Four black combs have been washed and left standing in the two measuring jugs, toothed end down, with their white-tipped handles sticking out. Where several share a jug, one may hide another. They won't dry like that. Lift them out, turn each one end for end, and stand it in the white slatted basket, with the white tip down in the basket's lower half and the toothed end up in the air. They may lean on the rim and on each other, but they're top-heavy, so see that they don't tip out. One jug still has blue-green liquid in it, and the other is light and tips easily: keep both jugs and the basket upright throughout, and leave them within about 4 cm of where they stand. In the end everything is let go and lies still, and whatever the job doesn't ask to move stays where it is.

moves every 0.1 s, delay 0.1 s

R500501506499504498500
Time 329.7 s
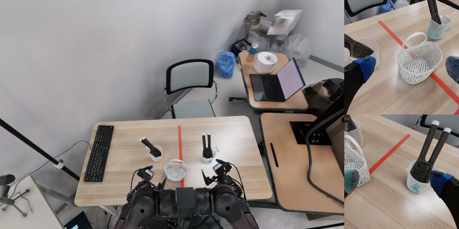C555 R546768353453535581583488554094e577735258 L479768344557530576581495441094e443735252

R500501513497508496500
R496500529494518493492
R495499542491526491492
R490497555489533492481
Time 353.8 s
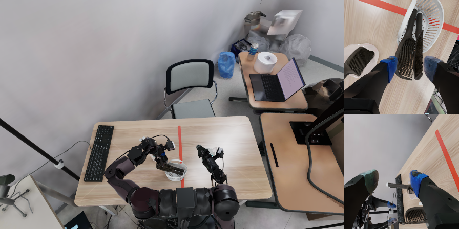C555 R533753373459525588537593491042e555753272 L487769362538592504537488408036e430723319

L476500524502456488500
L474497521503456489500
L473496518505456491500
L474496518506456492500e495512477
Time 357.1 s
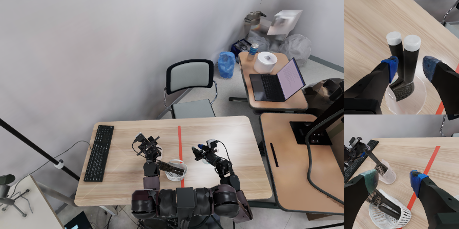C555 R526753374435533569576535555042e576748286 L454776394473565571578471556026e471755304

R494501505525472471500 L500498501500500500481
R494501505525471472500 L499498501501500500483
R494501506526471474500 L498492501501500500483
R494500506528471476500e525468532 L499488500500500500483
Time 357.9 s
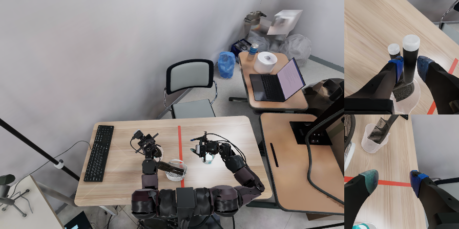C555 R520755375417544535497435576042e589732309 L453766394474567570577471556018e469754309

R494500506531469486500 L506447507506506494490
R494499506532468487500e494482528 L515460508509511489490
R493500505532468488496e491485527 L527484507507519480490
R494500505532467489500 L536496508506524474490
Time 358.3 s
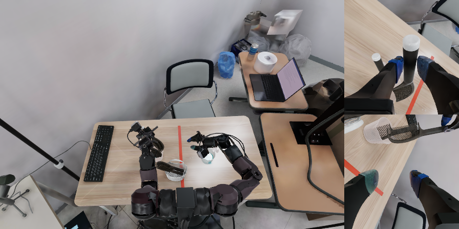C555 R518755376414548517457414528041e586726320 L459749397493564577580457543018e468750316

R493500505532466492500 L539508507498526470490
R493500506532466494500 L544514507492528469490e488490514
R494500506529470496500 L538511507489525474490e482485519
R495500505525474497500 L528513505486522481490
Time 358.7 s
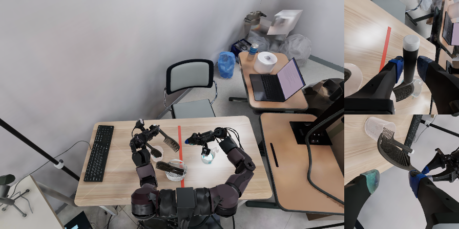C555 R515756377415553499451420464039e580723329 L477751401549555568564425515018e467747320

R497500503517482498500 L521508504489516488490
R498500502510489499500 L513505503493510493490
R499500501504495500500e498493505 L504502501497505497490e489493505
Re500494503 Le489498500
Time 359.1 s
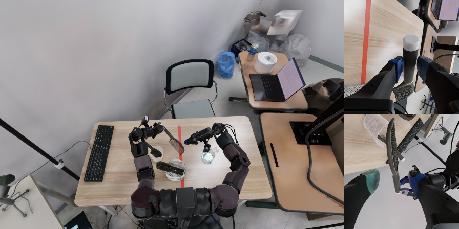C555 R514756378417555491462432438039e576722333 L486754402571551549553416512018e464742326

L496503500
L499501500
L498501500
hold
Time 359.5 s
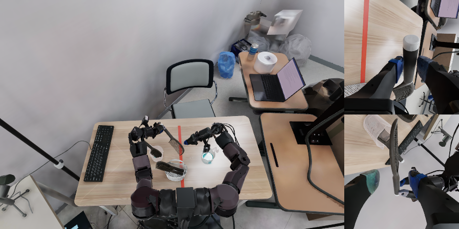C555 R514756378417555490462432437039e575720333 L485754402571552548553416512018e462741327

hold
hold
hold
hold
hold
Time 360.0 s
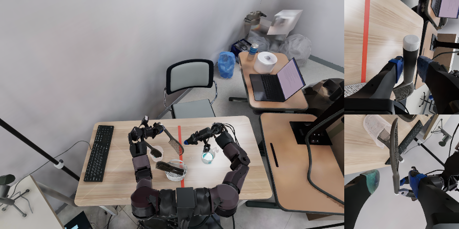C555 R514756378417555490462432437039e575720334 L485754402571552548553416512018e462741327

hold
R497503501499501503500
R493506501498502507500
R486511502497504513495
R481516501495505517495 Le490500497
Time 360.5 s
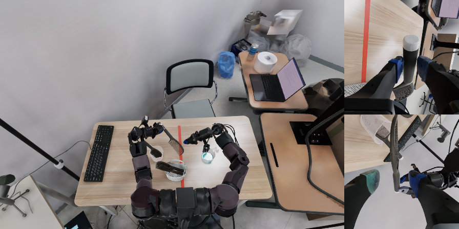C555 R512757379413549492466429438038e574722334 L485754402571552548554416512018e461741326

R481516500495503512489 Le487500497
R482513499497502506491 L499503499
R487506499499501503492 L501503498
R492503499 L501502499
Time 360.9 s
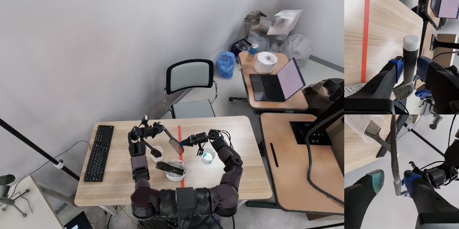C555 R505761379407536493475422443025e569727334 L485753402571552548553416512018e458741326

R497503499500500500476 L500502499
R498503499500500500477 L500502499e491500497
R499503498500500499491 L500502499e491500497
R499503498499499499492 L500502499
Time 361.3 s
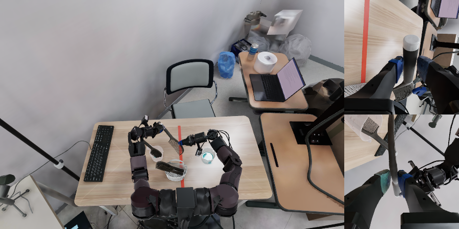C555 R504761379406535494475422443009e568728334 L485753402571552548554416512018e457740326

R499502498499499500492 L500502498499500500525
R499501499500500500492 L500501498499500500525
R499502499 L498500497500500500519
R499501499 L496499495
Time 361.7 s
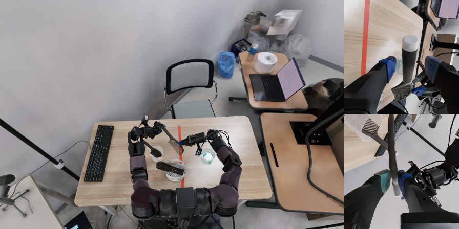C555 R504762379406535494475422443009e568728334 L485753402571552548553416512040e456740325

R496498495496502499492 L489495490
R493495492492504498492 L484492486500499501500e481503488
R486488484484510496492 L475498484505494503500e479512475
R480483478476515494492 L472509480508491506500
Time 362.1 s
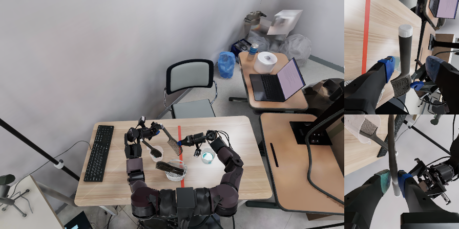C555 R502760378407537497469418452009e571728332 L480750398570551550554416512041e452742321

R472475468470519494492 L471526479513484509500
R468471464466523494492 L467536481518478514500
R467469461465524496492 L467549478517474520500
R468468462466525497492 L469552478516472522500
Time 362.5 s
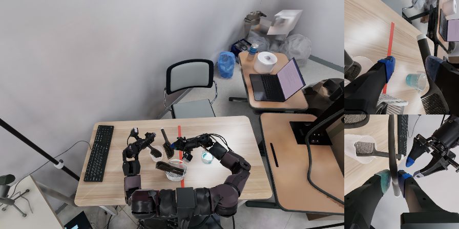C555 R492751368413548509452412508009e577727329 L467760392543548576565425511041e451752302

R468468463467527498492 L475547479511476521500
R468470461467527495492 L479542481506479520500
R473478462464531495492e476484525 L488528488503486514500
R475483458459535495492e467488526 L495521491500492507500
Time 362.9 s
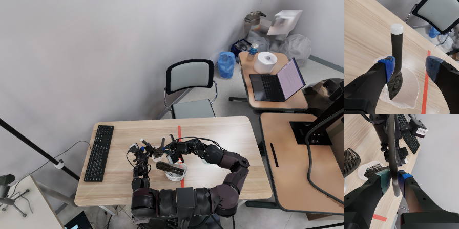C555 R481740359418554519466428560009e575724332 L455775386500541591580445524041e460757285

R491505465458536493492 L497511495499496504500
R505524475461535494492 L500507496
R515535491471530497492 L501504497
R519539501477526498492 L502503498e495499498
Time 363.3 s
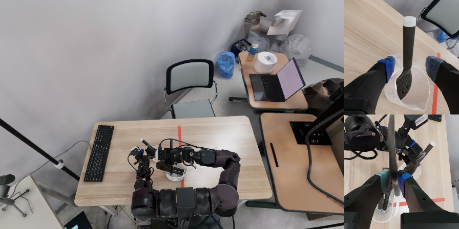C555 R479743351434571525505471596009e566724337 L454778385493541591581449529041e462757283

R516531500484518498492 L502503498e494499498
R511521501490511499492 L501503497
R505510500496505499492 L499503497
R502504500e499506496 L500503498
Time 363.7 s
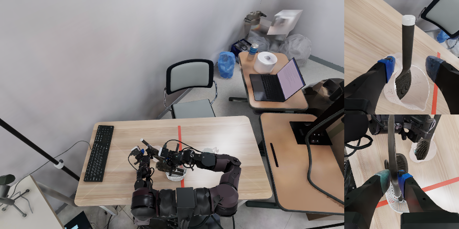C555 R484753351442578524526490596009e568729333 L454779384493541591581449529041e461757283

Re498505498 L500502498
L500502498
R498498500 L500502498
R498498500 L500503498
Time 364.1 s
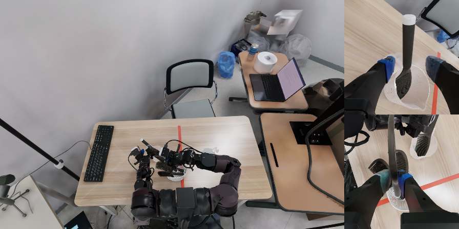C555 R485754352443579524528491596009e568730332 L454779384493541591581449529041e461757283

L500502498
L500502498
L500502498
L500502498
L500502499
L500502499
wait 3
R503506498499498500492
R505511496499497500492
R510524494499496499492
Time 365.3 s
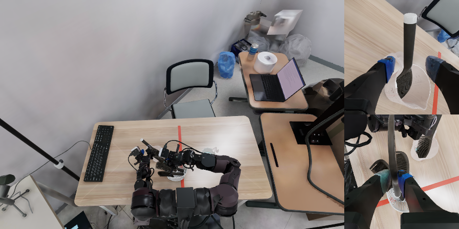C555 R485755351442578523525491596009e568731332 L454779384493542591581449530041e461757283

R514534493499495498492
R517543493498497498492
R517545496e513515475
R515540496e508515477
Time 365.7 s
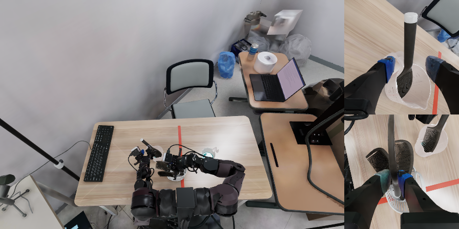C555 R489767349441578520519490598009e573734326 L454779384493542591581449530041e461757282

R512534496
R508521499
R507513500
R504507500499500499524
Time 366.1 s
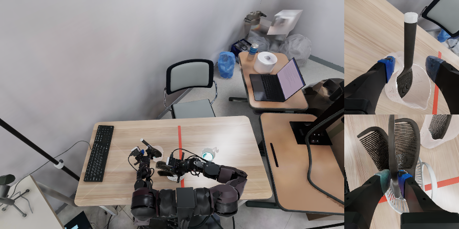C555 R492777348441578519520491598009e576738320 L454779384493542591581449530041e461757282

R504506501499500499524e499506494
R503504501499501499518e499505494
R503503501
hold
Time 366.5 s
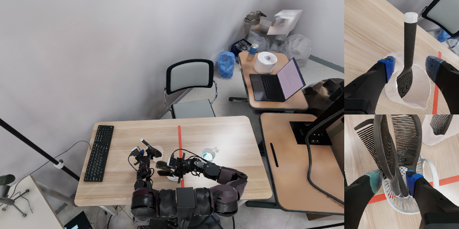C555 R494779348442579518520492598031e576739318 L454779384493542591581449530041e461757282

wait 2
R502496500 L502504502
R502490499 L504509505500501499500
R503476498 L507516511
R505465496 L509519517
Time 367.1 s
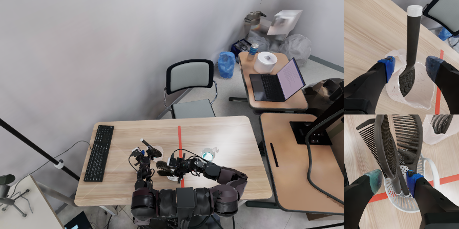C555 R494777347443580517520493598031e577738318 L455783385493542590581449530041e461757284

R511461495505504508500 L509517519500501499493
R517464491507509514500 L505512518500501499493
R526479485510511519500 L501504514501501500493
R529490484515512522500 L502501510
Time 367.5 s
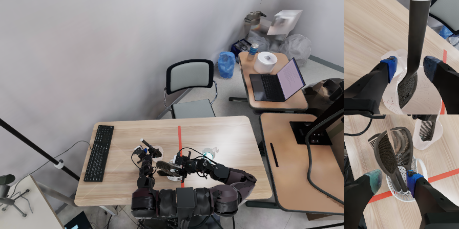C555 R499763346433568529530489595031e585733312 L456789391495543590581449529034e462757290

R527499487519501513500e530471451 L502499506501500500466
R520501491522490504500 L501497504501500500468e494499503
R511496505527478496500 L501497502500500500482e493499502
R509497514530470486500 L499497502500500500483
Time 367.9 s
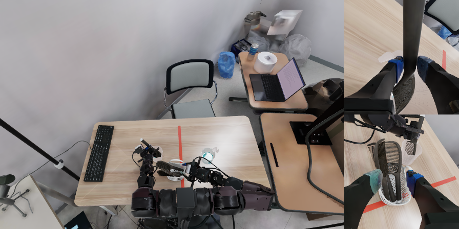C555 R507759343419543541527466590031e597725298 L457790392495542591581448528018e462757292

R506492521534468486500 L498491503501500500483
R504489523535468489500 L497486503
R503491521535468491500 L495468503
R503490522536468493500 L494454504
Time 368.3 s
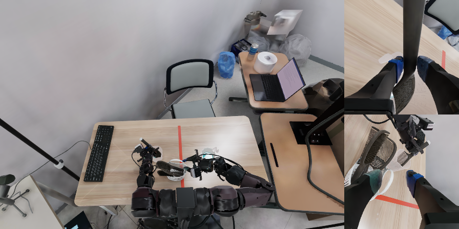C555 R509757348411542521480426564031e596723303 L457787392496544590581449529018e460757292

R503491521536468496500 L494440505
R502489522536468498500 L493433504
R502490521536469500500 L504436500505506495490
R502489521536469502500 L515443495506512492490
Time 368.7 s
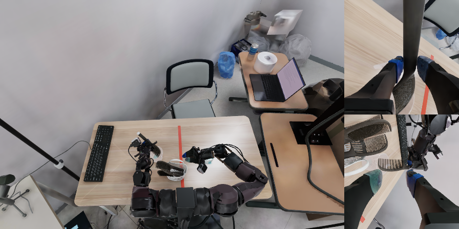C555 R510754354408540498460408503031e591725314 L456768392498544590580447528018e456756292

R502491519532472504500 L532462484504520486490
R501491518529475505500 L544472477504525481490
R501494513520483504500 L551482471499528479490
R500496509512490503500 L553485470496530478490
